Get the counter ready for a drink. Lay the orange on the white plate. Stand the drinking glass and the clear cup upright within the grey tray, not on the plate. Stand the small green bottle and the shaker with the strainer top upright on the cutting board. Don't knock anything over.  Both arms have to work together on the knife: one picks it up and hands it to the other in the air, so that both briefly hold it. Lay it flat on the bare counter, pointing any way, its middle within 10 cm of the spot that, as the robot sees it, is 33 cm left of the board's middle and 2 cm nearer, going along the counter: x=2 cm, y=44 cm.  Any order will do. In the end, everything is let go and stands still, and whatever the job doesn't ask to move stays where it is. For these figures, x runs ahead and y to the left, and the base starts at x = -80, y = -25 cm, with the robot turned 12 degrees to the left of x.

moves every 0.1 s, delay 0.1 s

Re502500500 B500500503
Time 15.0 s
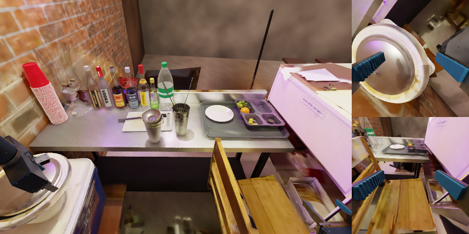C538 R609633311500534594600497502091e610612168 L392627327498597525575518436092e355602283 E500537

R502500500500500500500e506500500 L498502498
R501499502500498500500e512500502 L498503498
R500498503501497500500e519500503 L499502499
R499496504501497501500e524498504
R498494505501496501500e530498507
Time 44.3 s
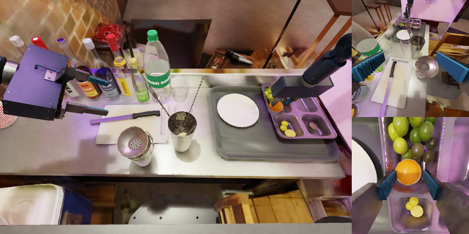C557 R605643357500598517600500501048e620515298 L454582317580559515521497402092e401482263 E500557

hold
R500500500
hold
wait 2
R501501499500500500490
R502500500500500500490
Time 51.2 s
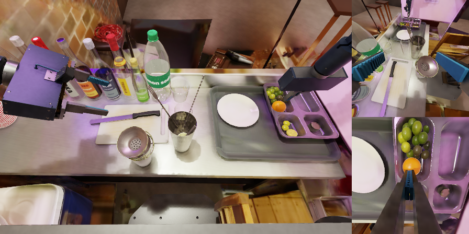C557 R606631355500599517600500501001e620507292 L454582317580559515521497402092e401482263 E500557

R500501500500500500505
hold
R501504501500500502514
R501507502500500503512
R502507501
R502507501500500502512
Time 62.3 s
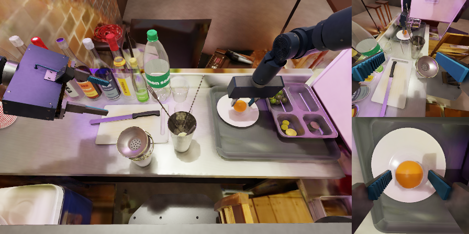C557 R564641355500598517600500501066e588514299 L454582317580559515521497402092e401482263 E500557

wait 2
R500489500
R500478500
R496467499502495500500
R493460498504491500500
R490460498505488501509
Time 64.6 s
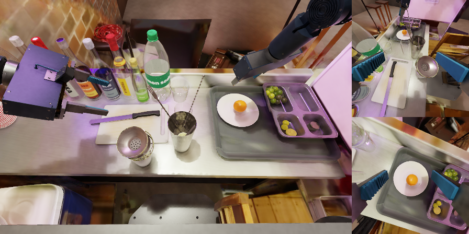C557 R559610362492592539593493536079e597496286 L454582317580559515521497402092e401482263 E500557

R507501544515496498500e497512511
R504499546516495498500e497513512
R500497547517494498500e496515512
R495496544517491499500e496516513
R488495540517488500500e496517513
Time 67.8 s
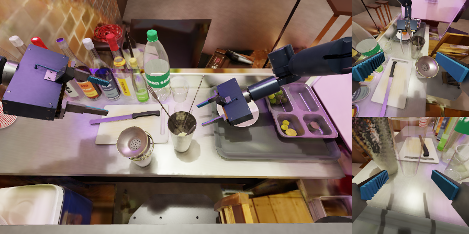C557 R520636338414550487485500599079e587541308 L454582317580559515521497402092e401482263 E500557

R487506498
R492503498
R493503499500501499495
R490504499500501499495
R489504498
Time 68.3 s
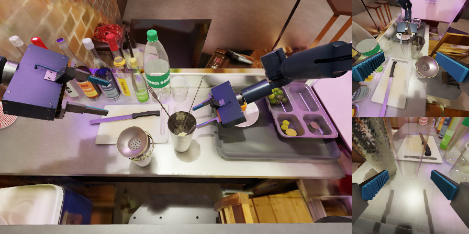C557 R515639337415551488486500599076e584542308 L454582317580559515521497402092e401482263 E500557

R491504498
R495502499
R495502499
R493502499
R493502499
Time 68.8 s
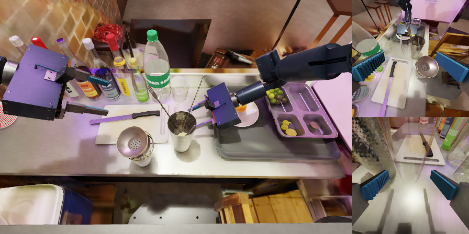C557 R511640336415551488486500599076e581543308 L454582317580559515521497402092e401482263 E500557

R494503499
R495503499
R495502499
R495501500
R496501500
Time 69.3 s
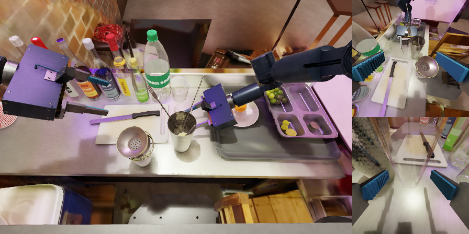C557 R508641336415551488486500599076e580544307 L454582317580559515521497402092e401482263 E500557

R498501499
R498502499
R497502500
R497501499
R497501499
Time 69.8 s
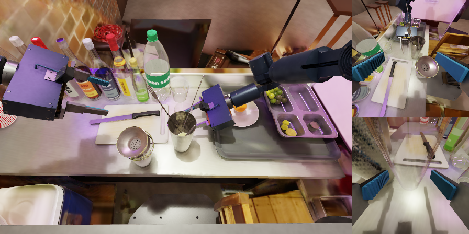C557 R506641336415551488486500599076e579544307 L454582317580559515521497402092e401482263 E500557

R497501500
R497501500
R498501500
R498501499
R498502499
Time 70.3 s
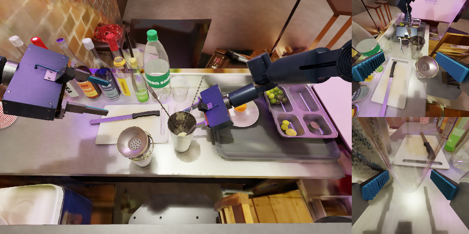C557 R505641336415551488486500599076e578545307 L454582317580559515521497402092e401482263 E500557

R498502500
R497501500
R497501500
R498501499
R498501499
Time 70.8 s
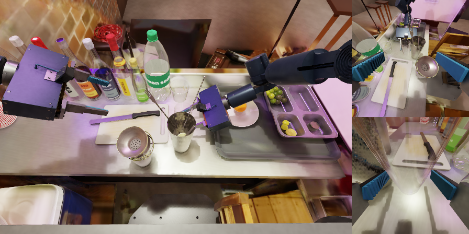C557 R504642336415551488486500599076e578545307 L454582317580559515521497402092e401482263 E500557

hold
hold
hold
hold
R500500500500499501460
R500500500500499501460
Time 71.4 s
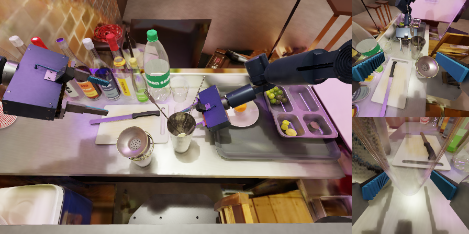C557 R503642336415551488485500599066e577545307 L454582317580559515521497402092e401482263 E500557

R502492502500500500460
R503483505500500500460
R508478509500500500460
R513476512500500500460
R511481510
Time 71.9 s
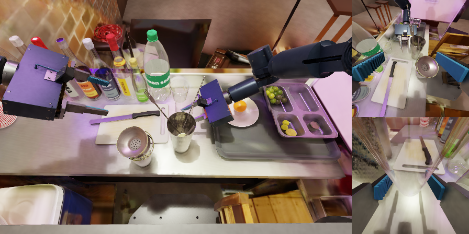C557 R505635337415551487485500599055e578541306 L454582317580559515521497402092e401482263 E500557

R508488506
R504494503
R501499501
hold
hold
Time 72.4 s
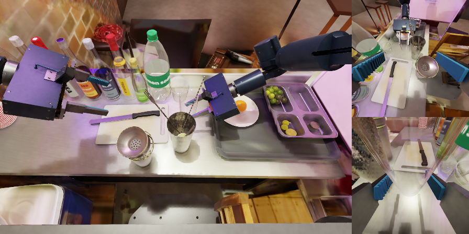C557 R508630340415551487485500599055e580537306 L454582317580559515521497402092e401482263 E500557

hold
R505501500e503501501
R518503498500501500490e509497501
R534505495501503499490e516490501
R546505491501504498490e523485500
R552503487500506498490e528482499
R554500482499507499490e532481497
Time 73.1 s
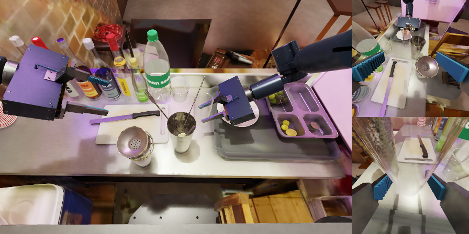C557 R523632336415553491490500599055e588533306 L454582317580559515521497402092e401482263 E500557

R552496478499508500490e533480495
R545492476500508501490e532480493
R536490476500508502490e530482492
R527489478500507502490e526485492
R518490483500505502490e519489493
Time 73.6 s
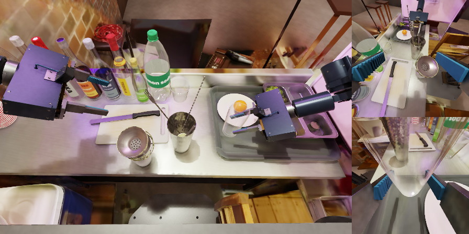C557 R549629323415552503503500600055e604523304 L454582317580559515521497402092e401482263 E500557

R509494490500503501490e511494496
R503498497e505498498
hold
hold
hold
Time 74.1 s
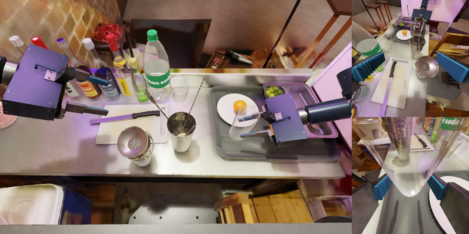C557 R552627320415552506508500600055e609521302 L454582317580559515521497402092e401482263 E500557

hold
R500506500
R500512500
R500511500
R500511500
R500513500
R500511500
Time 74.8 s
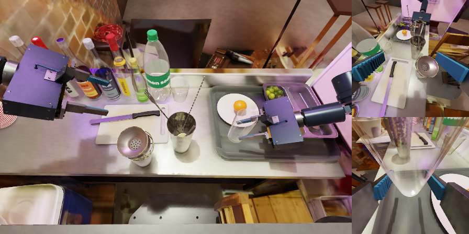C557 R552632320414551506507500600055e609525304 L454582317580559515521497402092e401482263 E500557

R500511500
R500513500
R500511500
R500511500
R500513500
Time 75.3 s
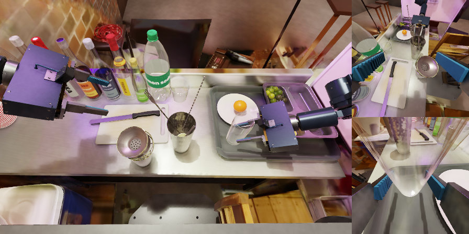C557 R552638320414551506507500600055e609530306 L454582317580559515521497402092e401482263 E500557

R500509499
R500503499500500501538
R500500500500500501538
R500500500500500500527
R500501501500500500505
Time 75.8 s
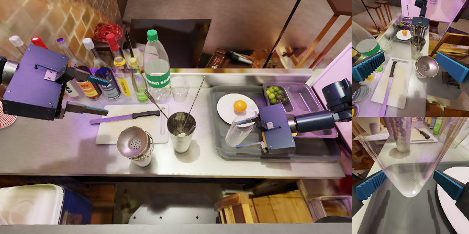C557 R552641320414551506507500600090e610533307 L454582317580559515521497402092e401482263 E500557

hold
hold
hold
R507490499
R514480498
R516466500
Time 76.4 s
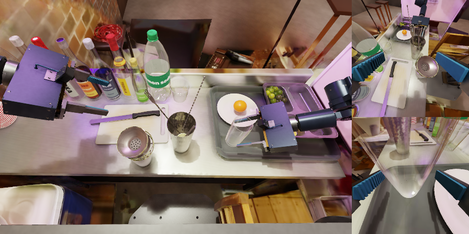C557 R553637320414550507507500600093e610530305 L454582317580559515521497402092e401482263 E500557

R517456500
R511452506500501499500
R505450511500503499500
R498457522501505498500
R493466532501508496500
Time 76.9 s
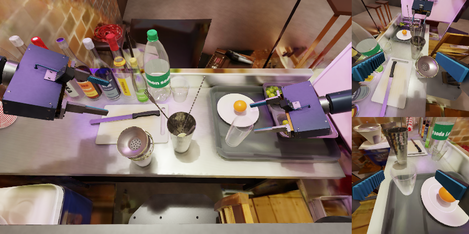C557 R559614324414551510512501599093e612511296 L454582317580559515521497402092e401482263 E500557

R493477525500506497500
R495485518500504498500
R498493509
R499498502
hold
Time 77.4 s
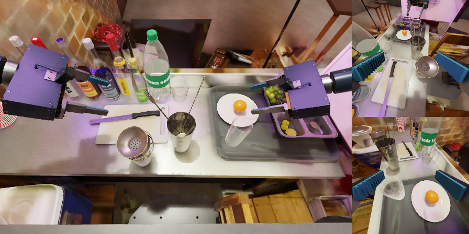C557 R557604333418554517520500598093e606502290 L454582317580559515521497402092e401482263 E500557

hold
R497505507501501499500e497503503
R488515523502504497500e487508508
R475526540502508495500e476515514
R462534551502511494500e466521517
R450538552501513495500e460527517
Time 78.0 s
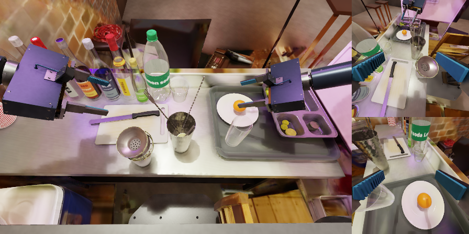C557 R550612347423559526529496596093e599507294 L454582317580559515521497402092e401482263 E500557

R442539545500515497500e459530515
R440537535498515499500e460531511
R444532522496514501500e465529507
R455526510496511502500e473523504
R472516503497506502500e484515502
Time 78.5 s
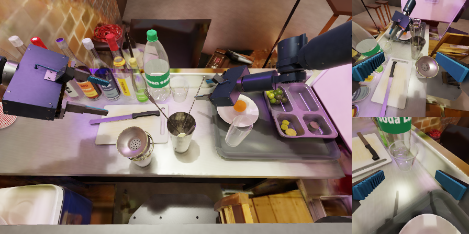C557 R521630366435562544554497584093e579520300 L454582317580559515521497402092e401482263 E500557

R489506500e494506501
R498502500
hold
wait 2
R495503502
R491507504
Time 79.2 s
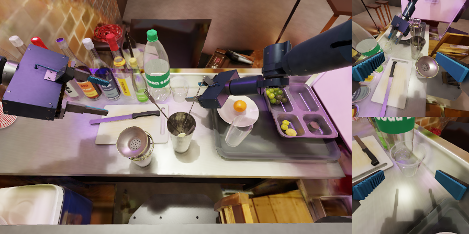C557 R515633367435562545556500583093e575524300 L454582317580559515521497402092e401482263 E500557

R489508504
R490508505
R491509505
R491509505
R491509504
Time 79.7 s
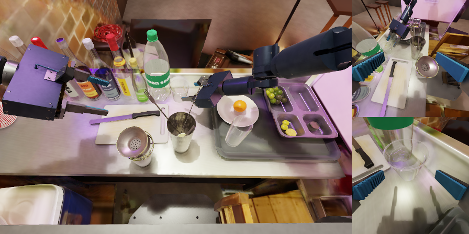C557 R510637370435562545557500582093e573529302 L454582317580559515521497402092e401482263 E500557

R491509504
R492509504
R493508504499500499500
R494507504
R496504501
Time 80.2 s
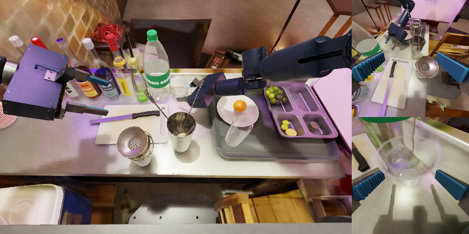C557 R505641373435562545557501582093e570535302 L454582317580559515521497402092e401482263 E500557

R497503501
R495504504
R495504504
R495504502
R496504502
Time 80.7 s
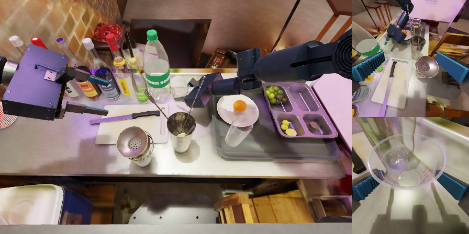C557 R503643374436562545557500582093e568538302 L454582317580559515521497402092e401482263 E500557

R496503502
R496503502
R497503502
R498502501
R498502501
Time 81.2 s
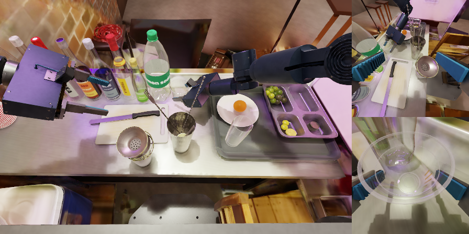C557 R501644375435562545557500582093e567540302 L454582317580559515521497402092e401482263 E500557

R497501501
R498501501
R498501501
R498501501
R498502501
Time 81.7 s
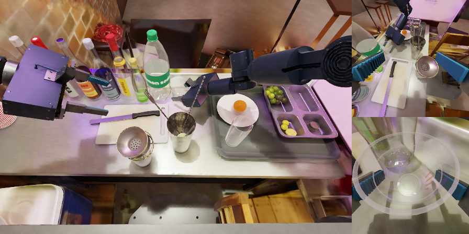C557 R500644376436562544557500582093e566541302 L454582317580559515521497402092e401482263 E500557

R498502501
R498501501
R498501502
R498501502
R498501501
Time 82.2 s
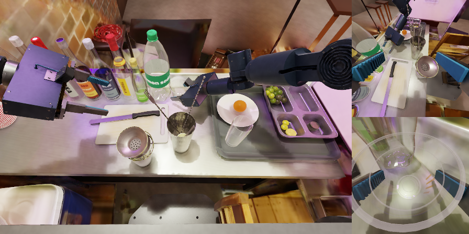C557 R499645377435562545557500582093e566542302 L454582317580559515521497402092e401482263 E500557

R498501501
R498502501
R499502500
hold
hold
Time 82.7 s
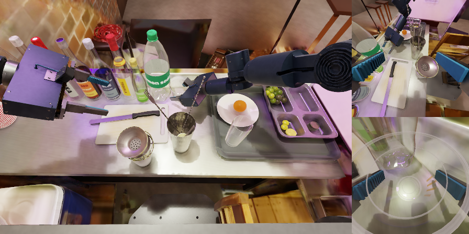C557 R498645377435562544557500582093e565543302 L454582317580559515521497402092e401482263 E500557

hold
R499500500501500501460
R499500500501500501460
R503488500500501500460
R505477500500500500460
R515466501501500500460
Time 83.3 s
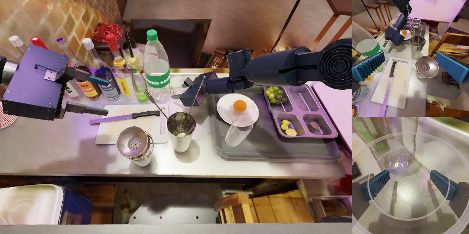C557 R499643377436562545557500582074e566540301 L454582317580559515521497402092e401482263 E500557

R526460499501500500460
R529456500
R529455500
R527458500
R526460500
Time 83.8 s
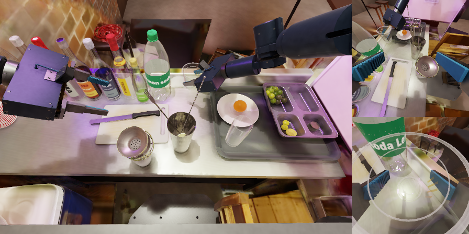C557 R512621376436562545557500582074e571521297 L454582317580559515521497402092e401482263 E500557

R519470500
R512479500
R505490499
R500497501
hold
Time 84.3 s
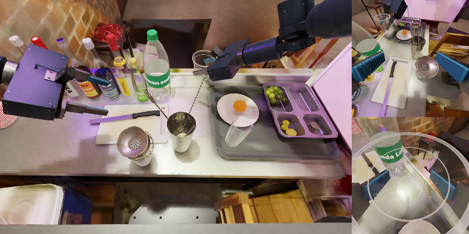C557 R520609376436562545557500582074e575511293 L454582317580559515521497402092e401482263 E500557

hold
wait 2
R502501498e503500501
R510506494e506499501
R520512488498500500490e510499502
R528517483497501501490e514499503
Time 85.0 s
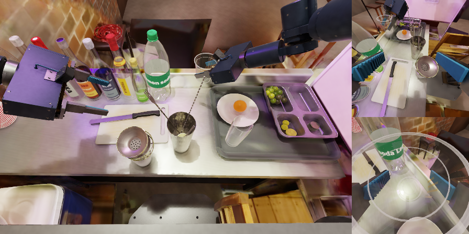C557 R523612374435562544556500583074e578511294 L454582317580559515521497402092e401482263 E500557

R535519478497502501490e518499504
R539519473497503501490e522497503
R542517471498504502490e525498503
R543515469498506503490e527499503
R542512468499508503490e528499502
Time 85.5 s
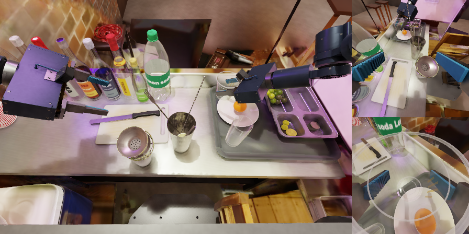C557 R544622359436563544560505580074e589510296 L454582317580559515521497402092e401482263 E500557

R541509468500510503490e529499501
R541506469501511503490e530500500
R539504471502512501490e529500499
R536502472502512500490e528500497
R533500475501512499490e526500497
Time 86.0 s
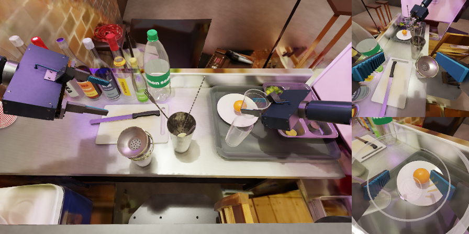C557 R566626342444561556573505568073e604509296 L454582317580559515521497402092e401482263 E500557

R530501477501512498490e523500496
R525500481501510497490e521502497
R521499484500509497490e517500496
R515499488500507498490e512501497
R509500494500504499490e507501499
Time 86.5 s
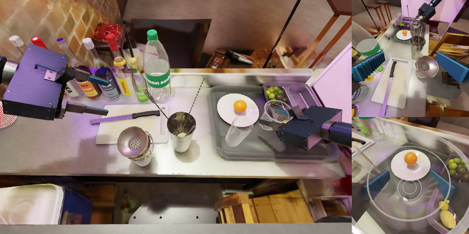C557 R580626331458562566585501553073e615510294 L454582317580559515521497402092e401482263 E500557

R504500498e502501500
hold
hold
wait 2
R498506498
R495511496
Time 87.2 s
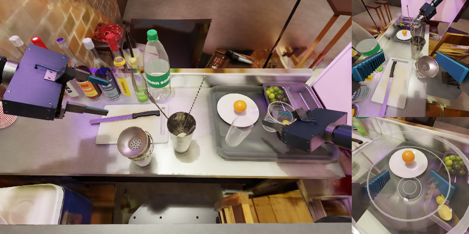C557 R581626330460562567586500551073e616511294 L454582317580559515521497402092e401482263 E500557

R495513495
R496512496
R496513496
R495513495
R495513495
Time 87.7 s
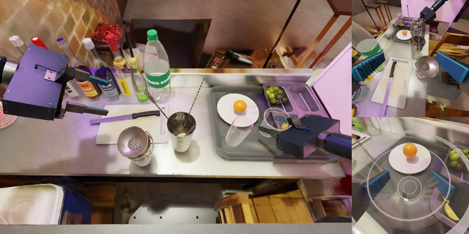C557 R580632327461562568587500550073e616519300 L454582317580559515521497402092e401482263 E500557

R496513495500499499490
R496513495
R497508497
R499509498
R499512499
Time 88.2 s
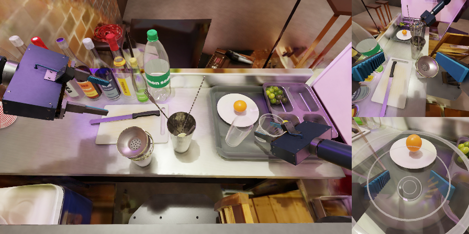C557 R578638325461563567586500551073e614527304 L454582317580559515521497402092e401482263 E500557

R498512499
R499513499
R500514499
R500509499
R500503500500500500520
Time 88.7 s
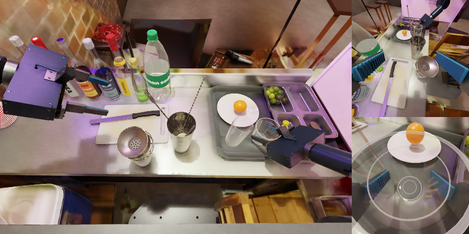C557 R578644325461563567586500551073e613535306 L454582317580559515521497402092e401482263 E500557

R500500500501500500520
R500500500500500500513
hold
hold
hold
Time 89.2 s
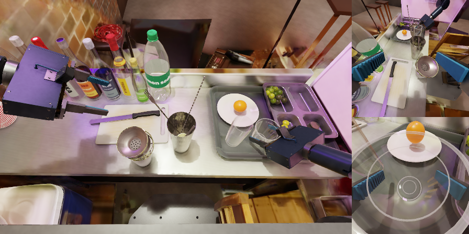C557 R578645325461563567586499551093e614535306 L454582317580559515521497402092e401482263 E500557

R504491493
R508482487
R507467488
R506455490
R502449498501500500494
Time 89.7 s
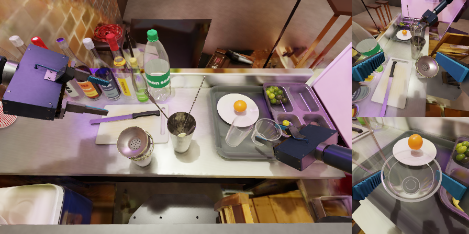C557 R579633320460562567586499552093e615524301 L454582317580559515521497402092e401482263 E500557

R499448503501500500494
R495450508501500500473
R494455511501500500474
R495467510501500499480
R496477508501499499486
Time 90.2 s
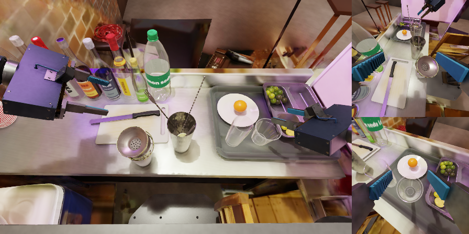C557 R579609323461562568587500550059e613492277 L454582317580559515521497402092e401482263 E500557

R499490503
R500498501
hold
hold
L497507504499500502500e503502504
L489525515497500509500e511509516
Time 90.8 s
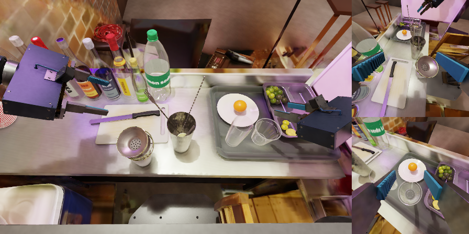C557 R578604324461562568586500550051e612487269 L454582318579559515521497402092e402483265 E500557

L481546527496500517500e520518529
L479562535496501521500e528528538
L483569539496503523500e532537543
L492570538497504522500e534544541
L503566534498505518500e533546536
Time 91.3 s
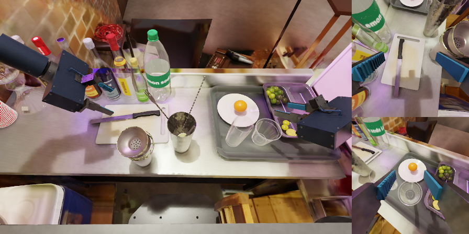C557 R578604324461562568586500550051e612487269 L445610335555583509520497402092e414495281 E500557

L513558527499505514500e528544528
L518546519501505510500e522536519
L514527509501503505500e514522510
L505510502e505509504
L500502501
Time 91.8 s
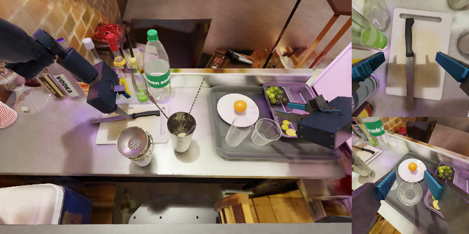C557 R578604324461562568586500550051e612487269 L450633347537593506514501401092e426513292 E500557

hold
hold
hold
L503506500500500500484
L506511501500500500484
L505510501
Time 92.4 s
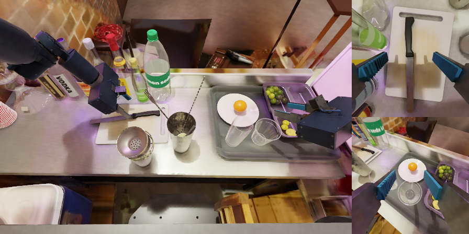C557 R578604324461562568586500550051e612487269 L451634347537593506514500401079e426514293 E500557

L505510502499500500474
L505511502499500500475
L505511501500500500492
L505510501
L504508501
